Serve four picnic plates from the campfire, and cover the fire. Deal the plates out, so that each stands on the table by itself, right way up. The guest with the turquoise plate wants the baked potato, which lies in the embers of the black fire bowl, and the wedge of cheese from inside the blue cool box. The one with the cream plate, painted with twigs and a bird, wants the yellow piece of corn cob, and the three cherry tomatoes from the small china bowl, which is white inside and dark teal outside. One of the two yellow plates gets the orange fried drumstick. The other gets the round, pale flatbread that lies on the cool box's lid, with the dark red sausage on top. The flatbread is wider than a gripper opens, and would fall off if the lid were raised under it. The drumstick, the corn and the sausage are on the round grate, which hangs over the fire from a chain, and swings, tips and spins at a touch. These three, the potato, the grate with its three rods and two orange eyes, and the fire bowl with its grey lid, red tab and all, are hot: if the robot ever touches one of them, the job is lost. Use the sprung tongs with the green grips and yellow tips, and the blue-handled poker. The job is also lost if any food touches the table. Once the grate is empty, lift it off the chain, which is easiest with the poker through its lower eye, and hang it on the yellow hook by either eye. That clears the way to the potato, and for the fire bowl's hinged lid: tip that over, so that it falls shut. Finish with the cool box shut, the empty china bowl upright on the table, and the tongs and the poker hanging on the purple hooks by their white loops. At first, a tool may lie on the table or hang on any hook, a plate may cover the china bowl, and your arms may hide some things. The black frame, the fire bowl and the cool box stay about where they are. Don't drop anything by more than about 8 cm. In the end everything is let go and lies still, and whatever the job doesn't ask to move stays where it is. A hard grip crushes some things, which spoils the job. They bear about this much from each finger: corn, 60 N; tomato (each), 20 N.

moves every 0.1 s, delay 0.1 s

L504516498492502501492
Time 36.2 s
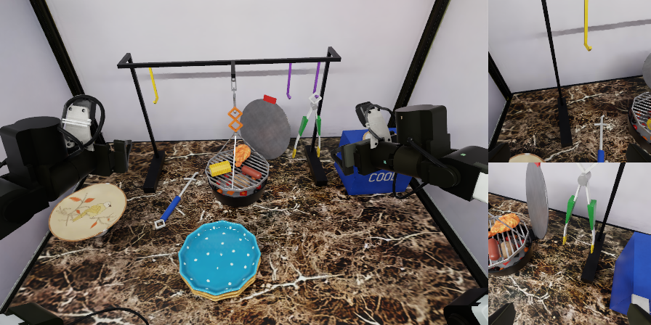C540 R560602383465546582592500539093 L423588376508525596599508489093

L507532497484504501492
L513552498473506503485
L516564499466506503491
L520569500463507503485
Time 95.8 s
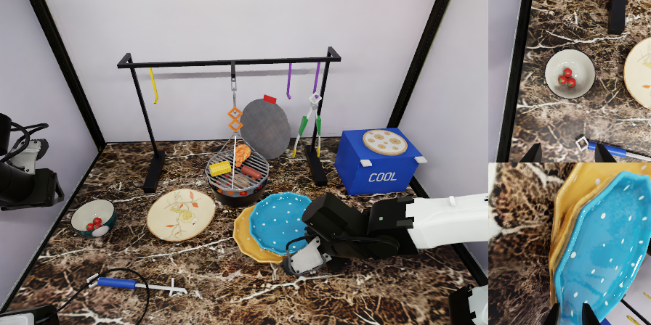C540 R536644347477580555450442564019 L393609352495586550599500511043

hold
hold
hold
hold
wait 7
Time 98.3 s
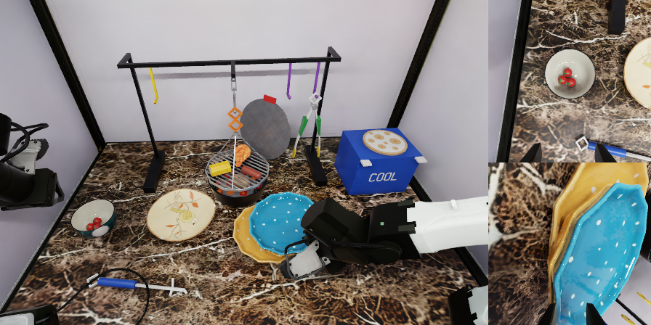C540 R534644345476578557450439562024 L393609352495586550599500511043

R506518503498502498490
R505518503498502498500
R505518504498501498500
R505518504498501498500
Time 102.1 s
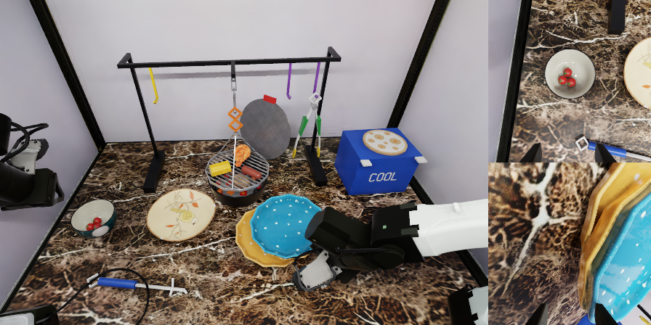C540 R541648341485584552444450566040 L393609352495586550599500511043

R485483510505502509500
R489487508504501506500
R492490507503501504500
R494493505502501502500
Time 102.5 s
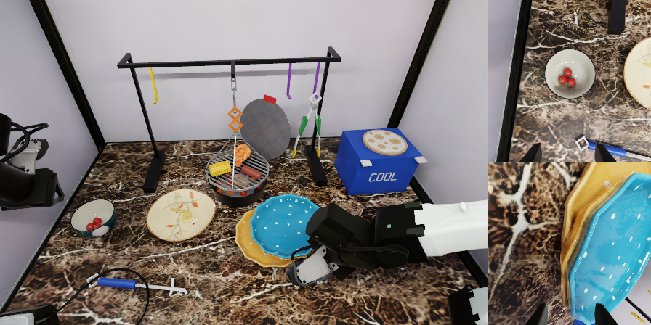C540 R538644342479581555449443564040 L393609352495586550599500511043

R498497502
R500500501
R502503499
R502503499
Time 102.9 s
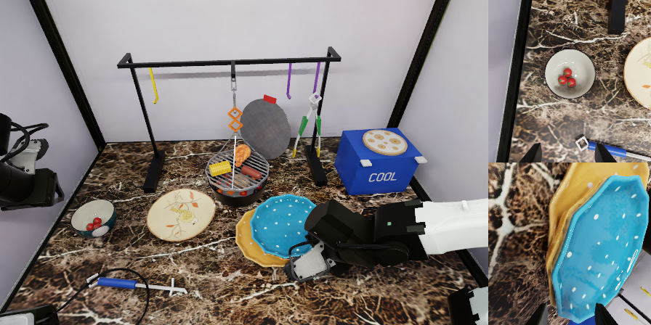C540 R536642343478579557451441564040 L393609352495586550599500511043

R502503499
R502503499
R502503499
R502503499
R502503499
R502503499
R502503499
R502503499
R502502499
R501501499
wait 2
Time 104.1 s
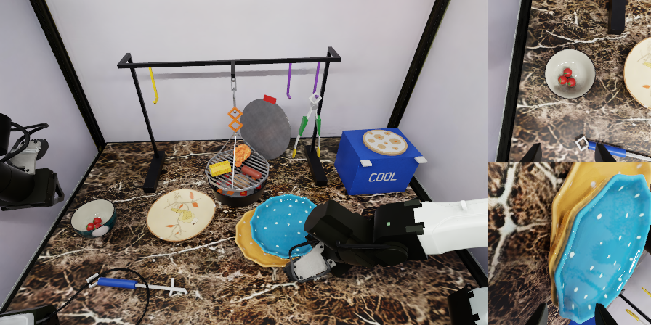C540 R537643343479580556450442564040 L393609352495586550599500511043

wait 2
R502504501500497501500
R504507501500495501500
R504508501500494501500
R504510501500494501500
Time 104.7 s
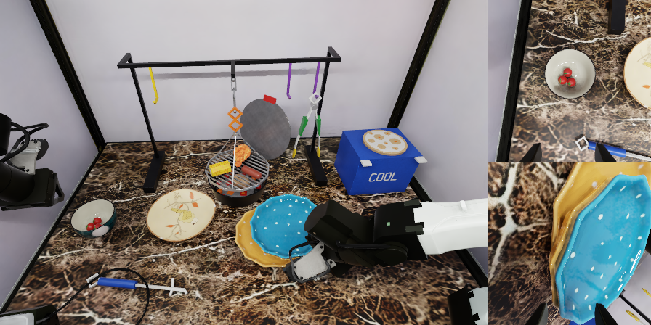C540 R537643343478580556449442564040 L393609352495586550599500511043

R502510501500494501500
R500508502500495502500
R499509502500495502500
R498510503500496501500
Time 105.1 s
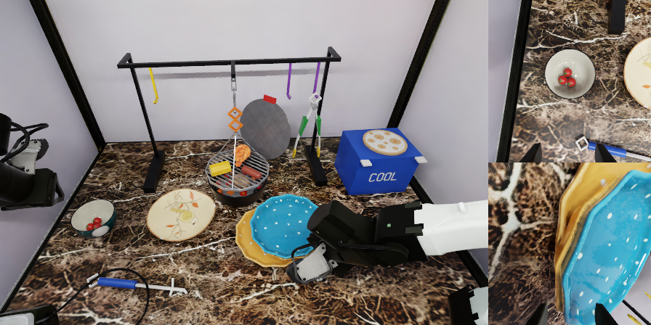C540 R538645344477580555448442563040 L393609352495586550599500511043

R498510502500496501500
R499510501500497500500
R501509499500497500500
R502509498
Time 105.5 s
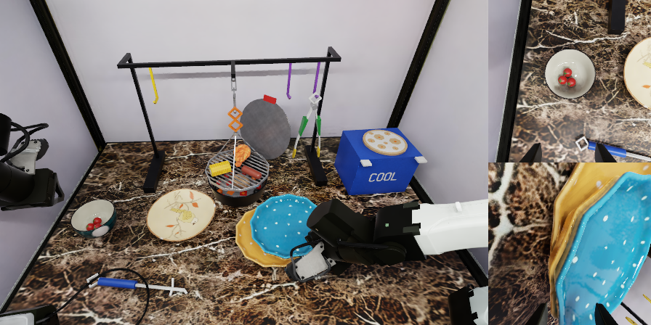C540 R537646345476580555448441562040 L393609352495586550599500511043

R503509498
R502508498
R502507498
R500503499
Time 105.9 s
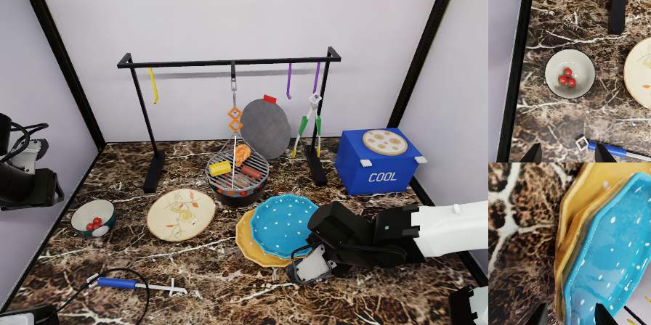C540 R537648345475580555447442561040 L393609352495586550599500511043

hold
hold
hold
hold
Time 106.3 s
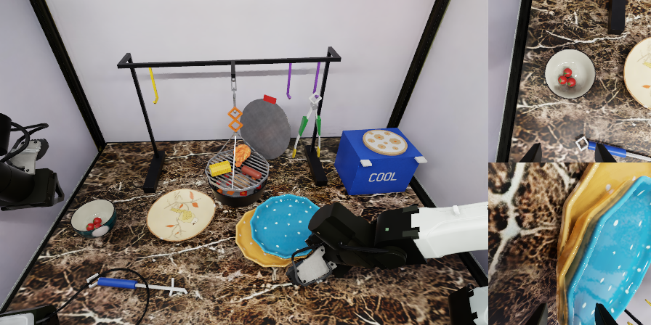C540 R537648345474580555446441560040 L393609352495586550599500511043

hold
R501500500499500500484
R501500500499500500484
R501500500500500500474
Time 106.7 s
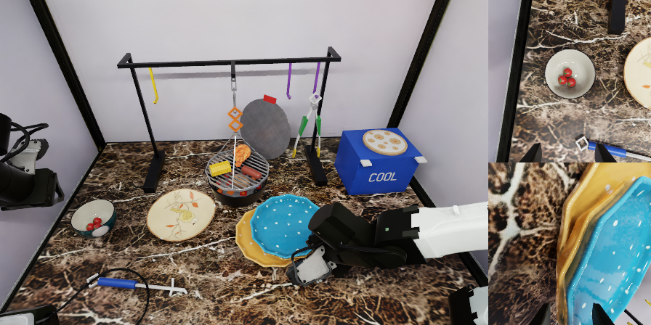C540 R537648345474580554446441561031 L393609352495586550599500511043

R500500500500500500485
R500500500500500500490
hold
R499501501
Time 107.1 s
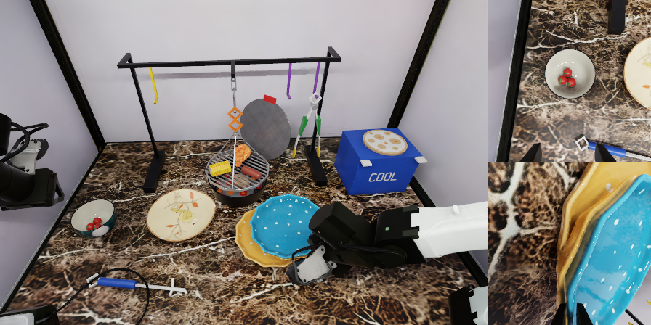C540 R537648345474580554446441561010 L393609352495586550599500511043

hold
R499502502
R499503502
R499503502
R499503501
R499503501500500499491
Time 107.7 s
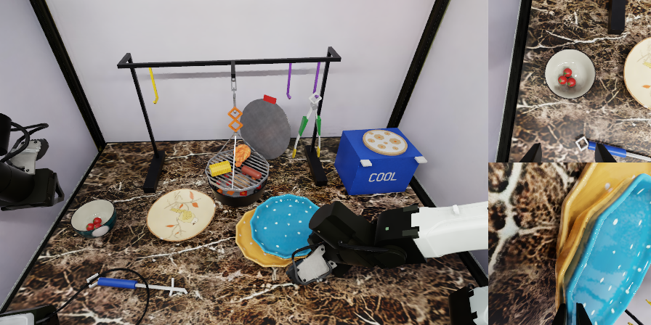C540 R537648345474580554447441561010 L393609352495586550599500511043

R499503501500500499491
R499502501
hold
hold
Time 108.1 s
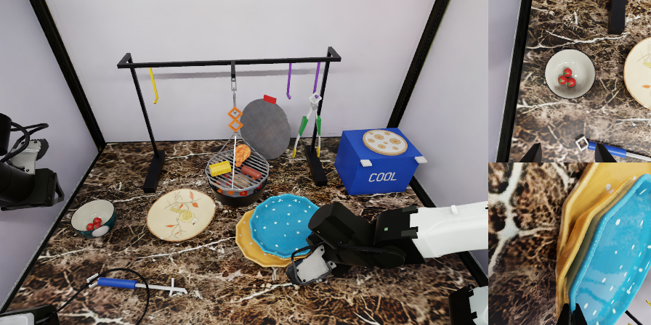C540 R537649345474580554446441561004 L393609352495586550599500511043

hold
hold
hold
hold
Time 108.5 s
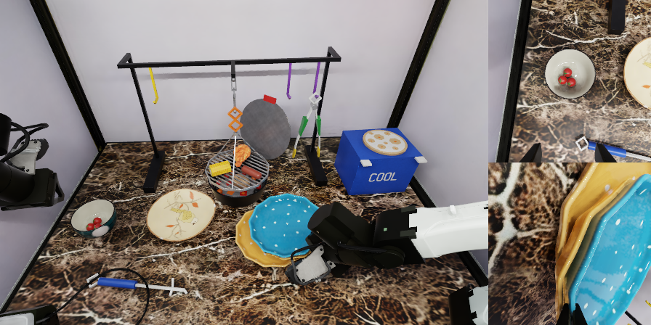C540 R537649345474580555446441560004 L393609352495586550599500511043

hold
R495478506503501508497
R488456511506502516497
R491448507505502518497
R494441504503502520497
R503440505503508520497
R511441508504514520497
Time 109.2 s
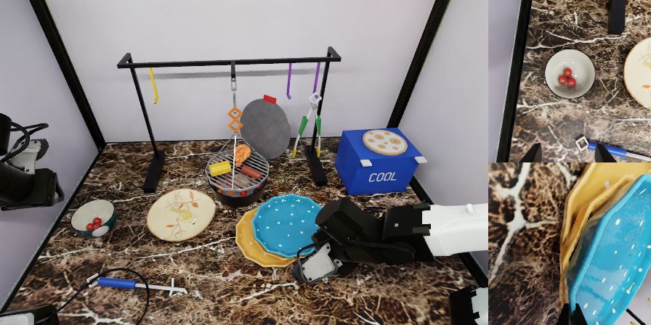C540 R540646344472581551447442562004 L393609352495586550599500511043

R521450513505521517497
R528458516506526515497
R534468519507529512497
R541477520508531510497
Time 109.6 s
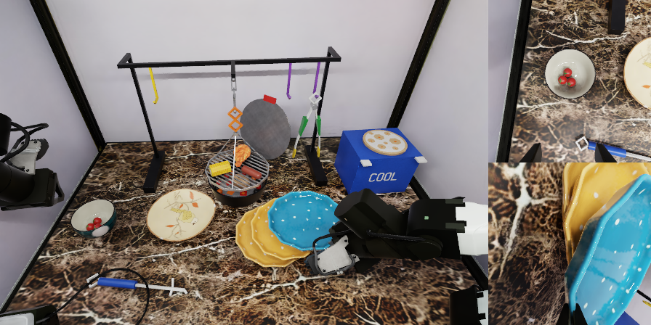C540 R548640343475582552459442571004 L393609352495586550599500511043

R546487520508532508497
R549497518509532507497
R549507516508531505497
R549515514507531504497
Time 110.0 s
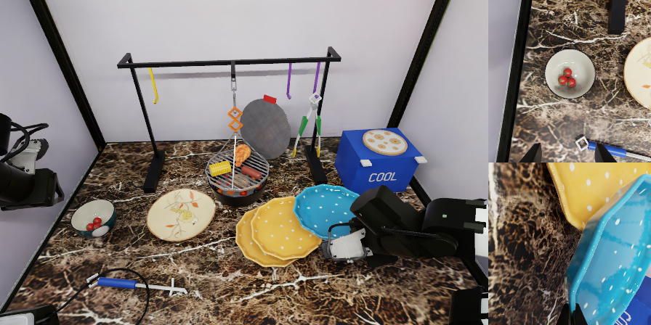C540 R561641346487581558481441578004 L393609352495586550599500511043

R543521512507527503497
R537524511507524502497
R524523509507517501497
R512521508506510502497
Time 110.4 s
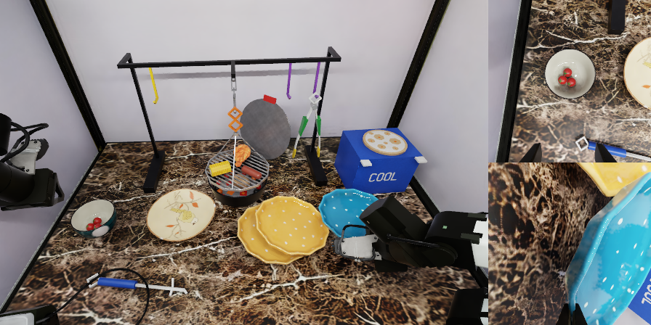C540 R574651347503581558499442581004 L393609352495586550599500511043

R499509514510506505497
R492499518512505508497
R493499514510503506497
R494500512508503505497
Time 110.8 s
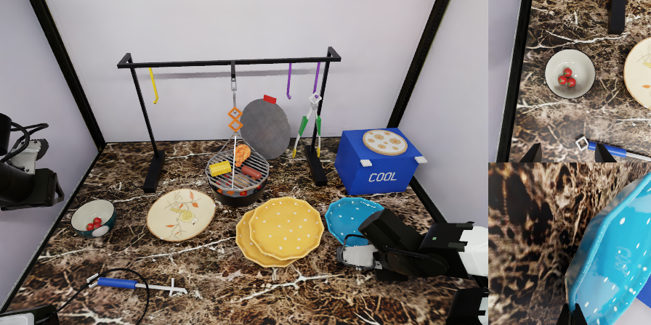C540 R577658347507581558502442581004 L393609352495586550599500511043

R496501508506502504497
R497503505504502504497
R501509496499501502497
R504516488495500500497
